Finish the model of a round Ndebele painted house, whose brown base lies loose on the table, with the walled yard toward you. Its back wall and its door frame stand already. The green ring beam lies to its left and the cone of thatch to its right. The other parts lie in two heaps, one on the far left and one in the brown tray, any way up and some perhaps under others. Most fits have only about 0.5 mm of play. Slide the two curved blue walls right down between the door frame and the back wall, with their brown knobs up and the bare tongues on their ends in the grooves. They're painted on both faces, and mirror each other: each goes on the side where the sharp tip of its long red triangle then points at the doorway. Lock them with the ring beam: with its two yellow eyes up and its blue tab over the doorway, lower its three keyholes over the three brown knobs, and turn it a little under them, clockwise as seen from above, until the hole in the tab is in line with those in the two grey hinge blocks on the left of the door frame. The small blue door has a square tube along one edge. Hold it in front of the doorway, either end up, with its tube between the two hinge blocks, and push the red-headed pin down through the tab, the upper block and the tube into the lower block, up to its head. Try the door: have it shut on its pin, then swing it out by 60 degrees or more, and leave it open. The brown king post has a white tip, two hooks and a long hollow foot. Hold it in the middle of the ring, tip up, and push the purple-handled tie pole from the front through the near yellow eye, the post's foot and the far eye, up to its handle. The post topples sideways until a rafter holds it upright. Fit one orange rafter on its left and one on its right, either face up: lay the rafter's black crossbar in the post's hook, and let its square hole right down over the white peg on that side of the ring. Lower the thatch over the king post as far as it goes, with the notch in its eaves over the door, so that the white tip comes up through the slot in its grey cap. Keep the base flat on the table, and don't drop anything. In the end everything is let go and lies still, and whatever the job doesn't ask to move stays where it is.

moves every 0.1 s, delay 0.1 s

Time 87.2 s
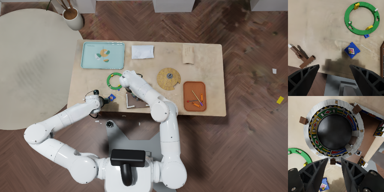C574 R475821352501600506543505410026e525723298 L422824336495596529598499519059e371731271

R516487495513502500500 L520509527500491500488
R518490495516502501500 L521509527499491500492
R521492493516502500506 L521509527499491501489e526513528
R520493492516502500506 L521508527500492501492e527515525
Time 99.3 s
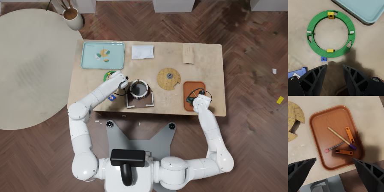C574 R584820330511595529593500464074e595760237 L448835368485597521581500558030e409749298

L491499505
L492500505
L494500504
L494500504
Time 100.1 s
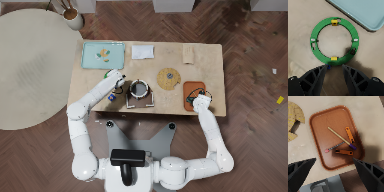C574 R584820330511595529593500464074e595760237 L443835371485597521581500558030e408749298

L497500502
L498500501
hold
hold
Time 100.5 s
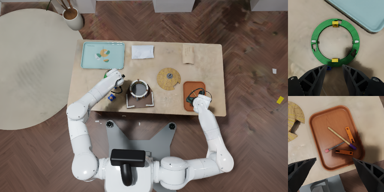C574 R584820330511595529593500464074e595760237 L442835371485597521581500558030e407749298

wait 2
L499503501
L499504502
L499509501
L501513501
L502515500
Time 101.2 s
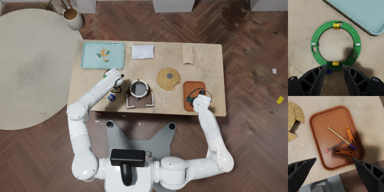C574 R584820330511595529593500464074e595760237 L440836372485597522581499559030e408749298

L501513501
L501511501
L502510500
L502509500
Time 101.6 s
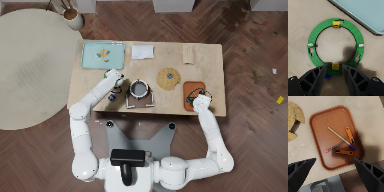C574 R584820330511595529593500464074e595760237 L440841373485597521581499559030e410751298

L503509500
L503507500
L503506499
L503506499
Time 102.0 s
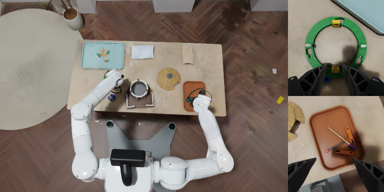C574 R584820330511595529593500464074e595760237 L439843374485597521581499559030e411753298

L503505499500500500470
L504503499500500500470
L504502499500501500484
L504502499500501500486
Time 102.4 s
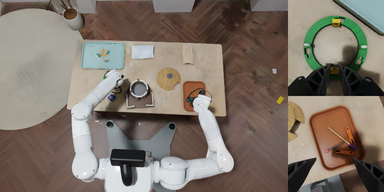C574 R584820330511595529593500464074e595760237 L439844374485597522581499559016e412753298

L504502498499501500486
L504502498499501500486
L503502498
L503502498
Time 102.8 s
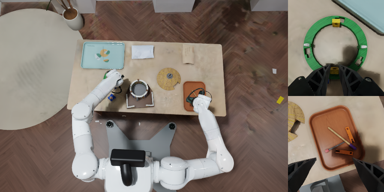C574 R584820330511595529593500464074e595760237 L439844374485597521581500559016e412753298

L503502498
L503502499
L503501499
L502501498
L502502498
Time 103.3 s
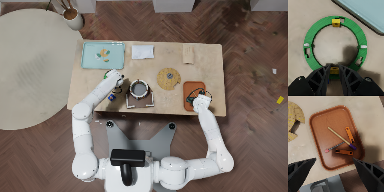C574 R584820330511595529593500464074e595760237 L440844374485597521581500558016e412753298

L501502498
L500501499
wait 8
L500498499
L500495499
L503486498
L502477499
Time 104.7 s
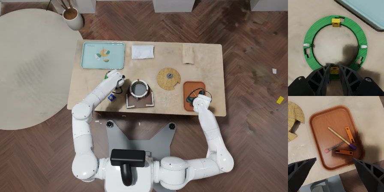C574 R584820330511595529593500464074e595760237 L441844373486597520582500558016e412752298

L507467499502501500490
L512463496502503500490
L520462492501505500490
L525462490501505500490
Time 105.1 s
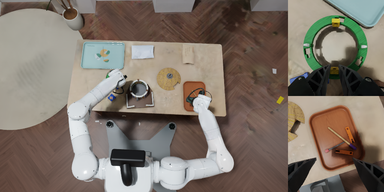C574 R584820330511595529593500464074e595760237 L448831369486597521585501553016e409747299

L528466489502505500490
L530468488502506500490
L529475487501506500490
L531479488501506500490
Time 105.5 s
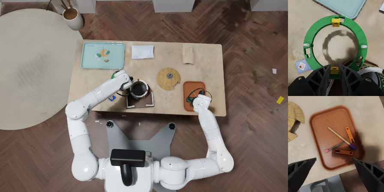C574 R584820330511595529593500464074e595760237 L459821363488597522588500547016e409743299

L524484490501505500490
L525487490501505499490
L528489488501505500490
L524490490501504500490
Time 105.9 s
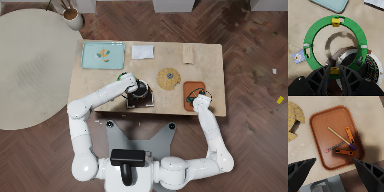C574 R584820330511595529593500464074e595760237 L471816356490597523592500539016e413741301

L523495491501504500490
L523498491501504500490
L524499490501505500490e513494503
L511499496e507492502
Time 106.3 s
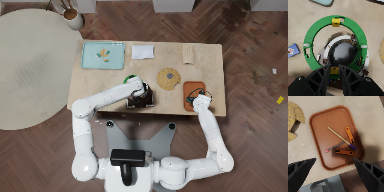C574 R584820330511595529593500464074e595760237 L481816351492597523595500532016e417741302

L508499499502502500490
L509501498
L511501496501502500490
L509501497
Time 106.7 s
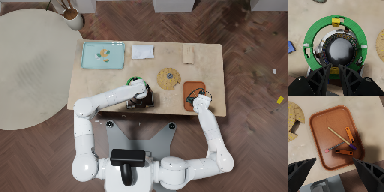C574 R584820330511595529593500464074e595760237 L485817350493597524595499530016e420740302

L507500499501501501490
L504500500
L502500501501500500490
L503501500e503495501
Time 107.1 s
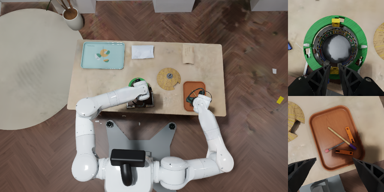C574 R584820330511595529593500464074e595760237 L488818348493597525596500528016e422740303

L504502499500501500490e505495501
L503499501
L501498503
L500497503
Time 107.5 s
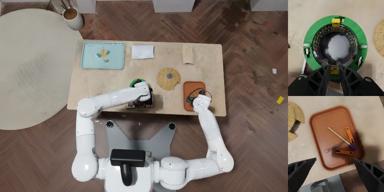C574 R584820330511595529593500464074e595760237 L490819347494597524596500527016e423740303

L499497503
L499497503
L499497504
L499497504
L499498503
L500498501
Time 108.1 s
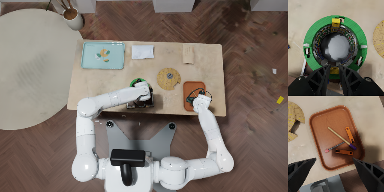C574 R584820330511595529593500464074e595760237 L489819347494597524596500527016e423740303

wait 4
L499501501
L499502501
L499504502500498500490
L498506503
L499506501
L499505499
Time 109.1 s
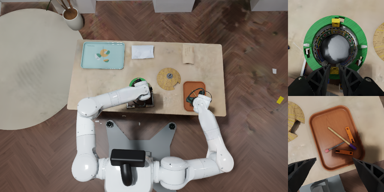C574 R584820330511595529593500464074e595760237 L489820349493597525596499529016e424740303

L500503499
L500502499
L500502499
L500502499
hold
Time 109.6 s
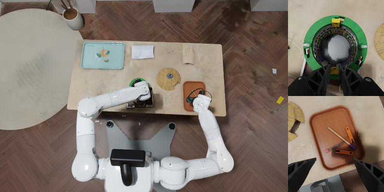C574 R584820330511595529593500464074e595760237 L489820349493597525596499529016e424740303

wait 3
L500501500
L500501500
L500502500
L500503501
L500504500
L499504500
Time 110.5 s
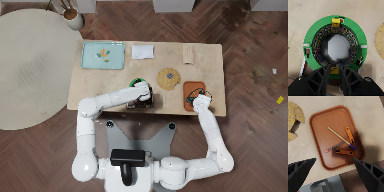C574 R584820330511595529593500464074e595760237 L489821349493597525596499529016e424741303

L499504500
L499506500
L499509500
L499511500
L499513499
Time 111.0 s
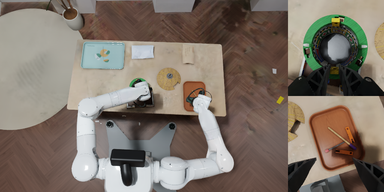C574 R584820330511595529593500464074e595760237 L489823349493597525596499529016e424741303

L498509499
hold
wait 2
L500501501499501499490
L499501501499503499490
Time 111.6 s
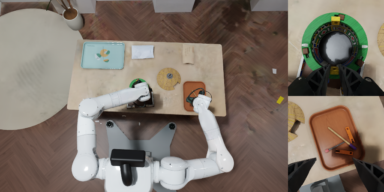C574 R584820330511595529593500464074e595760237 L489825349493597524596499528016e424743303

L499501501500504499490
L498501500500504499490
L498500500500504500490
L497500500500504500490
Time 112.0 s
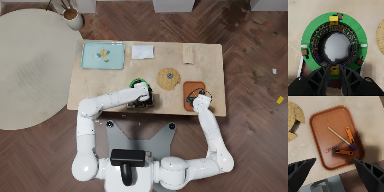C574 R584820330511595529593500464074e595760237 L489825349495597524597499524016e423743303

L497501500
L498501500
L498501500
L498501500
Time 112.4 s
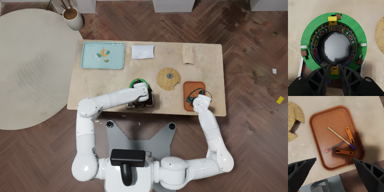C574 R584820330511595529593500464074e595760237 L489825349496597525598498522016e422742303

L498501500
L498500500
L498500500
L498501500
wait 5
L499500499499501502490
L499501498499502503490
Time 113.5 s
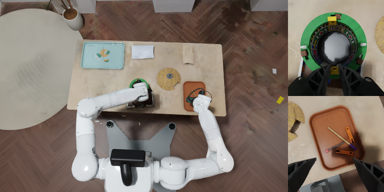C574 R584820330511595529593500464074e595760237 L489825349496597524598498521016e422742303

L499501498499502502490
L500500498499502501490
hold
hold
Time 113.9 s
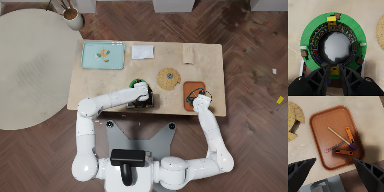C574 R584820330511595529593500464074e595760237 L488825348495597524598500518016e423742303

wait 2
L501500499497500499490
L502500500493499498490
L503500501495499498490
L503499501
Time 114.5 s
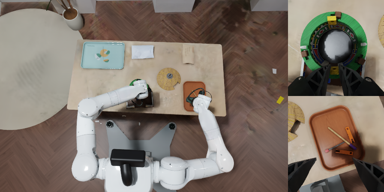C574 R584820330511595529593500464074e595760237 L488825348496598518598501519016e423742303

L503499500500502499490
L502499500500503499490
L502499500501503499490
L502499500501504498490
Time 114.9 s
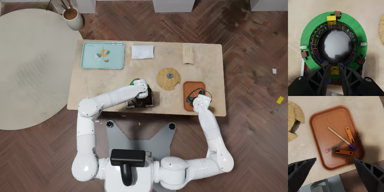C574 R584820330511595529593500464074e595760237 L488825348496598518599501516016e423742303

L501499500500504498490e495504499
L501499500500503499490e496505499
L502499500
L502499500
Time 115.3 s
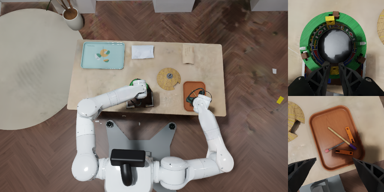C574 R584820330511595529593500464074e595760237 L487825348497598518599501513016e422743302

L502499500
L502499500
L502499500
L502499500
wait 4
L502500500499501500490
L502499500498502500490
L501499500
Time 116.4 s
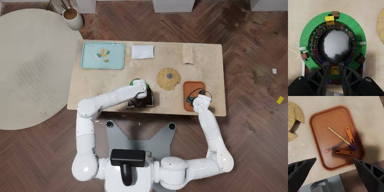C574 R584820330511595529593500464074e595760237 L488825348498599517599500511016e422743302

L500499500499502500490
hold
hold
hold
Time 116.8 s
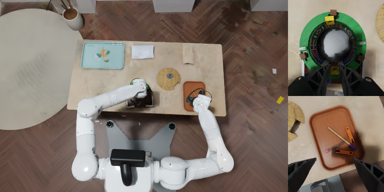C574 R584820330511595529593500464074e595760237 L488825348498599515600500509016e422743302

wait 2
L499500501501501501490
L500500501
L500500500500503501490
L500499500500503500490
